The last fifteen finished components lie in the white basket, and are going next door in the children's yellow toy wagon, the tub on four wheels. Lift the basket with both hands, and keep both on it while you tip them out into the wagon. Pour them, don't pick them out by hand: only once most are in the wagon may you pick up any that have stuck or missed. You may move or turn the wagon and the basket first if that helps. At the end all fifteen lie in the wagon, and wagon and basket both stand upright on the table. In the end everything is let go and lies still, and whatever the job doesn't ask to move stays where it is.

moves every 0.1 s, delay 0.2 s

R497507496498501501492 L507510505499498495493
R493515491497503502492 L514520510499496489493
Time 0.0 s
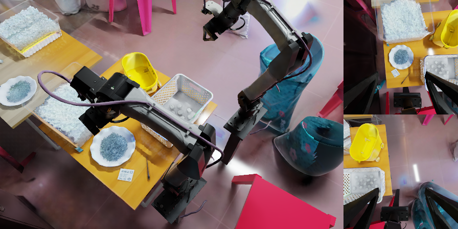C557 R537665453467589531567500574090 L441665353466589531567499574090

R491528478492502500486 L523533520496497481486
R491533469489501499490 L527540525494498476489
R493533467488501497486 L529542526491498474486
R494532468488501496491 L530540523489498474491
R493530470489500495487 L530536521488498475487
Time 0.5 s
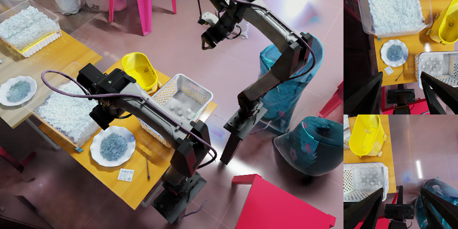C557 R535676444470593520567506574069 L447676362484595526567491574069

R493529473489500495492 L529533520486498475492
R492528475490501495488 L527529519485498477488
R491530476491501494492 L526525519484498479492
R490534476490500493500 L526525518483498481500
R490536477491500492500 L525527517482498482500
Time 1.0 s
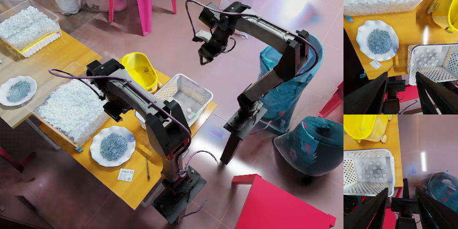C557 R532688433477597506566511575049 L455692372511599509564486575050

R492534481492500492500 L519527517485498486500
R492531484494500494500 L513527518489499490500
R499525487495500494500 L512519507493499493500
R505521487496499494500 L513512499495500495500
R506513491497499496500 L511505495496500496500
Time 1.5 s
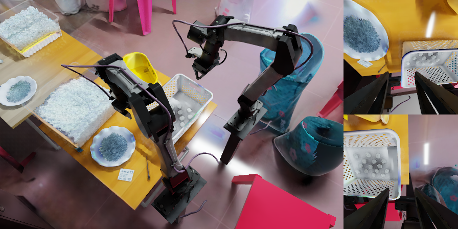C557 R529701426486599497565511575049 L460705381524597493564490576050

R505508494498499497500 L511502494496500496500
R503504496 L509499495497500496500
R503503497 L508499494497500496500
R504503496 L508498494497499496500
R504503496 L508498494497499496500
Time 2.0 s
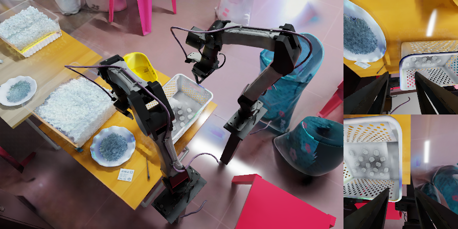C557 R529703424488599495564511576049 L461707381524597492564490576050

R504503496 L508499494497499496500
R503501497 L507499494497500497500
R502501498 L506499495497500498500
L504499496
L502500498
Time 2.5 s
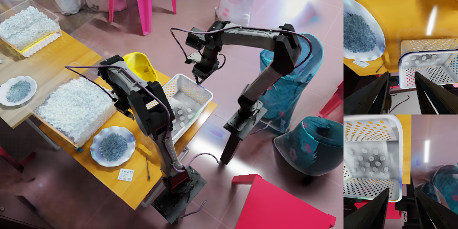C557 R529704424489599495564511576049 L462706380527596491563489577050

hold
hold
hold
hold
hold
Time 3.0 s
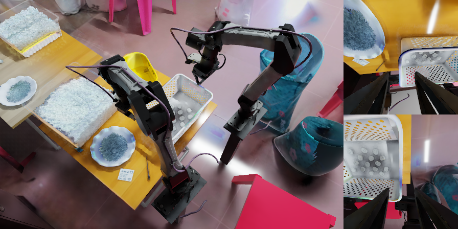C557 R530704423489599495564511576049 L463706380528596490563490577050

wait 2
R491508504502501503500 L497511506503500502500
R483516508504503507500 L495522512506499504500
R483527506503502506500 L498532510506499504500
R484533505503502505500 L501534509506500504500
R492528501501500502500 L504524503504501502500
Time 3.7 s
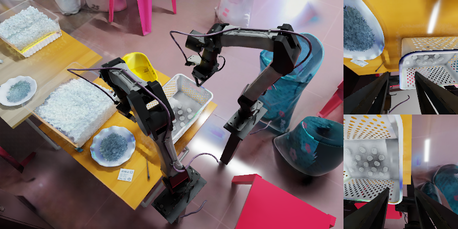C557 R529709423489599495565511575049 L464712379528595489563490577050

R499521498500499500500 L505514500502501501500
R498509501 L501503502503501501500
R496503502 L499499504503500502500
R494500503 L498497506504500502500
R495499503 L498496506504500502500
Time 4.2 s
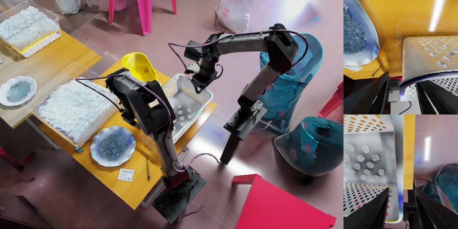C557 R530717422492599493565511575049 L467720377530595486563491577050

R495499502 L498496506504500502500
R496500502 L498496505504500502500
R496500502 L498496505504500502500
R497500502 L498496504503500502500
L499496503
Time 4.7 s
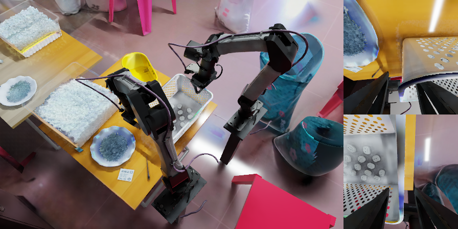C557 R529717422490599494565511575049 L467720378529595488564491577050

L499497501
hold
hold
hold
hold
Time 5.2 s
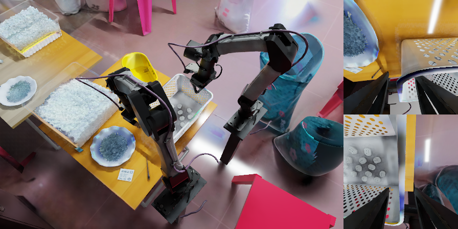C557 R528717422490599494565511575049 L466719378527596490564490576050

R501500500500500499460 L500500500500500500460
R501500500500500499460 L500500500500500500460
R501499500500500500469 L500500500500500500469
R500499500500500500490 L500500500500500500490
R499499500500500500492 L500500500500500500493
R499499500500500501492 L500500500500500500493
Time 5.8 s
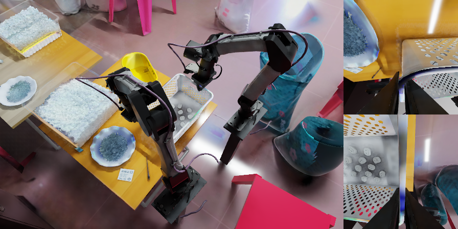C557 R529718422490599494565511575008 L466719378527596490564490576008

R499499500500500501492 L500500500500500500493
R507492498500501497492 L504492496498499498493
R515486495499501494492 L508484493497499496493
R520473495502502493492 L512473493500498497493
R523461496505502493492 L513463495503497498493
R525449500511501496492 L514454498509497501493
R528442503516500497492 L516450501513496503493
R524440509519498498492 L512450510518496504493
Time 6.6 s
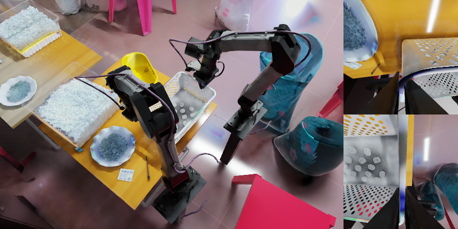C557 R531708421491600497564508576008 L469712377529596493563487576008

R519439514520497499492 L507452517520496505493
R509441522521496499492 L499456527521496505493
R501443528522496501492 L492458534522496506493
R490443534524495504492 L486459540523496507493
R479443539525494507492 L480460544524495507493
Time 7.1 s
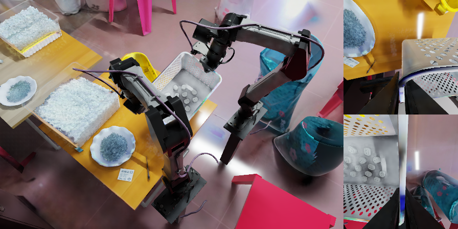C557 R533684426484597520562494578008 L472694382522596517562473573008

R474444542526493507492 L476461547525494508493
R470444544526493508492 L474461549525494508493
R467443546527493509492 L471461552526494509493
R464441547528492510492 L469458556527494510493
R463442549528493511492 L467460559528494510493
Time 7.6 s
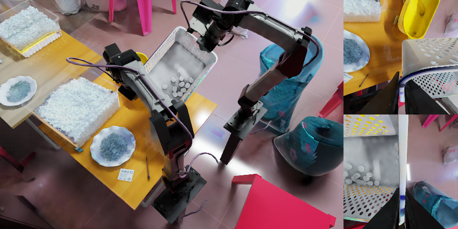C557 R525665439475587543559479578008 L465681395512590542561460568008

R463443549528494512492 L466462561528495511493
R468454543525495511492 L469471555525496510493
R473461536522497510492 L473477549521497509493
R482473526515498507492 L481486536515498506493
R489483518510499505492 L488494526509500504493
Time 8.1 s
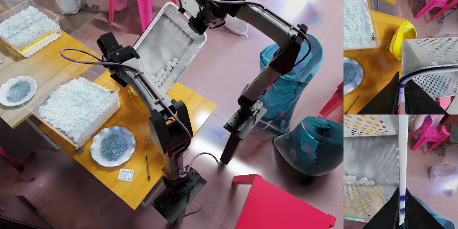C557 R514651454463571560556466576008 L456672409500578563561451562008

R493488513507500503492 L492498520506500502493
R495489510506500503492 L494498517505501502493
R495490508506500503492 L494498516505501502493
R495490508506500503492 L494498516505501502493
R495490508506500503492 L494498516505501502493
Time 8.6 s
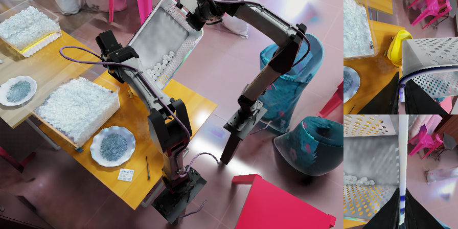C557 R513650456461568562556464575008 L454671412498575566562449560008

R496490509506500503492 L494499516505501502493
R496490507505500502492 L495498514504501502493
R496491505504500502492 L496498510503500501493
R496493502503500502492 L497498505
R497494500 L498498502
R497496499 L499498500
